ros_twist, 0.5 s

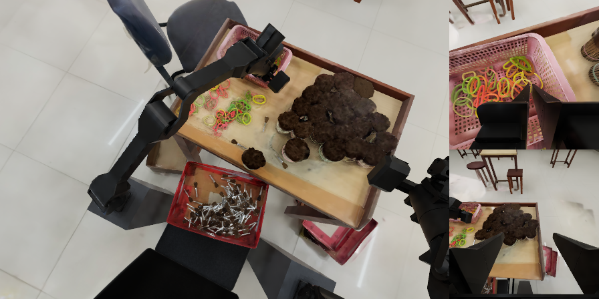R 349 -307 439, 76 -1 -65, 0 -100 1, 86. L 592 71 192, 55 -22 -81, -37 -93 0, 2. Camera 106 10 921, 22 9 -97, 44 -90 1

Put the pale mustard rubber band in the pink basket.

right_twist: {linear: {x: 0.000, y: 0.000, z: 0.000}, angular: {x: 0.00, y: 0.00, z: 0.00}}
right_gripper: {position: 0.086}
left_twist: {linear: {x: -0.011, y: 0.004, z: 0.037}, angular: {x: 0.00, y: 0.00, z: 0.00}}
left_gripper: {position: 0.018}
